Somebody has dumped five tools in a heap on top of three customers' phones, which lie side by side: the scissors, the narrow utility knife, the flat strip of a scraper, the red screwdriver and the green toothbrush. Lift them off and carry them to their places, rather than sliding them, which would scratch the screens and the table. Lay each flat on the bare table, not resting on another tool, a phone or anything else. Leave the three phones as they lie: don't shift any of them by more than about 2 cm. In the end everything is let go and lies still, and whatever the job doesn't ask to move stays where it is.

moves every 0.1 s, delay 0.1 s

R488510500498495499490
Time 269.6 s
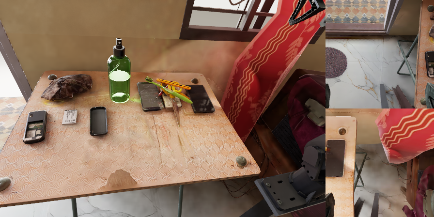C543 R593524369490590543598502519098 L373524314485588545597504525098

R477519499496490497490
R468527499495487496494
R465527500496485495489
R466526503497486495489
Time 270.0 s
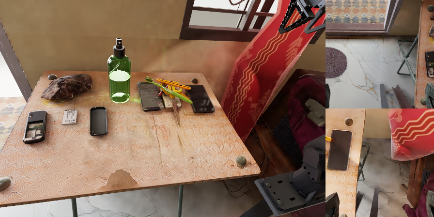C543 R585530368487592536596501530086 L373524314485588545597504525098

R467526504497486495494
R467527505496486495489
R467528504496486495489
R466528504496486495494
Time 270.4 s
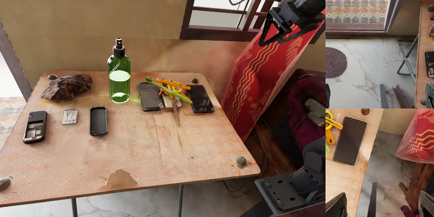C543 R574539368487595528590499545071 L373524314485588545597504525098

R465528503497485495489
R465528502497485495489
R466528502496485496494
R466529502496485496489
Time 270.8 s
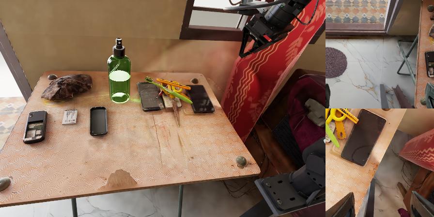C543 R562548368487597520581499558057 L373524314485588545597504525098

R466530502496484495489
R465530500495484495494
R464530499495483495489
R465528500495484496489
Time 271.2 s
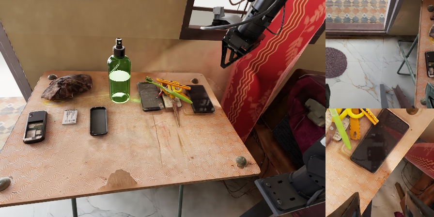C543 R551559367489599512571499570044 L373524314485588545597504525098

R464525501496484496494
R463521502497484497491
R464518502498485498491
R469516501498487499495
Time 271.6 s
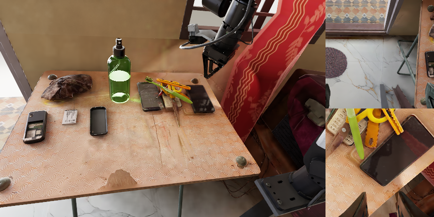C543 R540569367494600504559500581030 L373524314485588545597504525098

R474513501498489499500
R483506501498493499500
R484504500499495500500
R486503498499497500500
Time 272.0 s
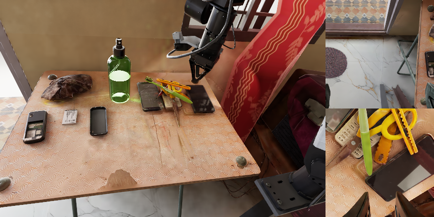C543 R533573368495600502552501586028 L373524314485588545597504525098

R486504497
R486504498
R487504499
R488503499
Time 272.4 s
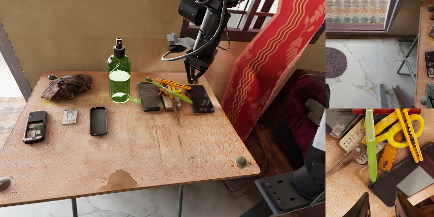C543 R530575368496600502550501587028 L373524314485588545597504525098

R488503499
R488503499
R491501499
R493500499
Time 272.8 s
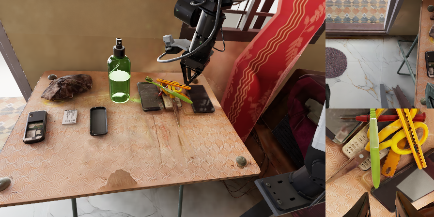C543 R528576368495600502549501587028 L373524314485588545597504525098

R496499499
R496499499
R496500498
R496500498
R496500499
R497500498
R497500499
R497500499
R497499498
R497500498
R497500499
R497500498
R497500498
R497500498
R497500498
R497500498
R497499499
R498499499
R498499499
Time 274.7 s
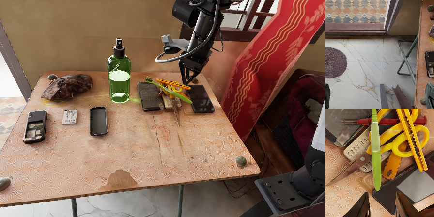C543 R527576368495600502550501587028 L373524314485588545597504525098

R498500498
R499500498
R499500498
R499500498
R499511497
R499523495
R499532494
R500534493
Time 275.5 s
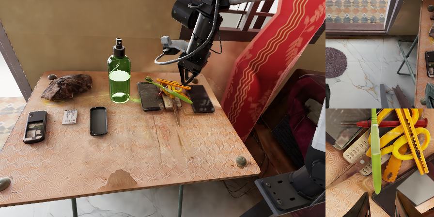C543 R526579368495600502550501587028 L373524314485588545597504525098

R498528496
R497517499
R497515500
R498514499
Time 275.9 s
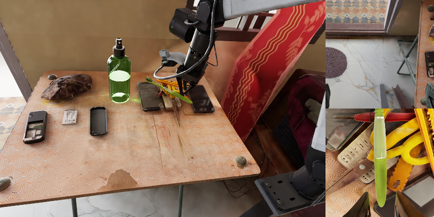C543 R526586366495600502550501587028 L373524314485588545597504525098

R500517498
R501515497
R501514497
R501513497
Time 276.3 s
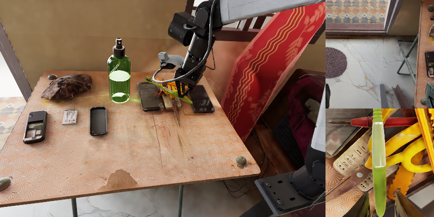C543 R526589367494600502550501587028 L373524314485588545597504525098

R501513496
R501512496
R501511496
R502510496
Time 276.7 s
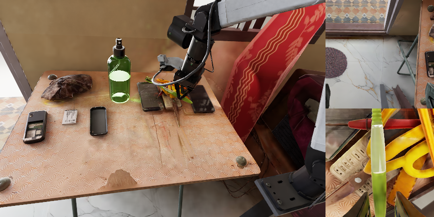C543 R525591367494600502550501587028 L373524314485588545597504525098

R502509495
R503508495
R503507495
R503507495
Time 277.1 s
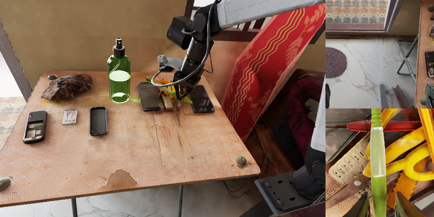C543 R525592368494600503550501587028 L373524314485588545597504525098

R503507495
R503507494
R503507494
R503507495
R504507495
R503507495
R503507495
R503507495
R503506495
R504506495
R503506495
R503505495
R502504496
R502503496
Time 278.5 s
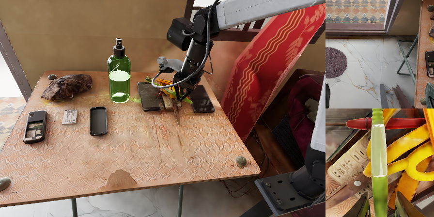C543 R525593367494600502550501587028 L373524314485588545597504525098

R502503497
R502503497
R502503497
R502503496
R502503496
R502503497
R501503497
R501503497
R501503497499500500473
R501503497499500500472
R502503497499500500489
R502502497499500500489
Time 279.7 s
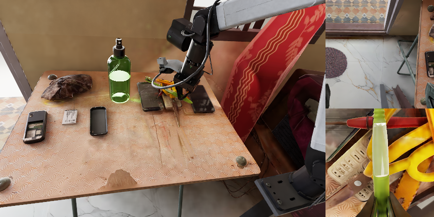C543 R525593367495600502550501587012 L373524314485588545597504525098

R501502497499500500489
R502502497
R502502497
R502502497
R502502497
R502502497
R502502497
R502502497
R502502497
